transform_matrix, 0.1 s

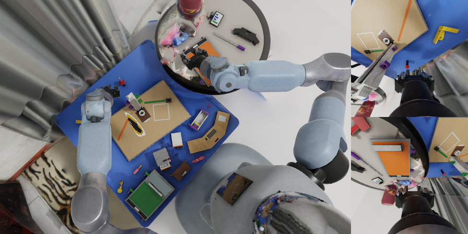R 532 -293 226, 69 -13 -71, 19 98 0, 39. L 685 3 111, 36 -37 -85, 73 68 1, 25. Camera 267 52 1304, 10 -11 -99, -73 -69 0
right matrix: -0.702 0.187 0.687 0.532 0.134 0.982 -0.131 -0.293 -0.700 0.000 -0.715 0.226; gripper: 0.039
left matrix: -0.579 0.730 0.362 0.685 0.627 0.683 -0.374 0.003 -0.521 0.010 -0.854 0.111; gripper: 0.025

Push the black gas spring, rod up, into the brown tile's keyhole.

right matrix: -0.701 0.187 0.688 0.532 0.134 0.982 -0.130 -0.293 -0.700 0.001 -0.714 0.226
left matrix: -0.586 0.726 0.359 0.682 0.623 0.688 -0.372 -0.010 -0.517 0.006 -0.856 0.115; gripper: 0.024
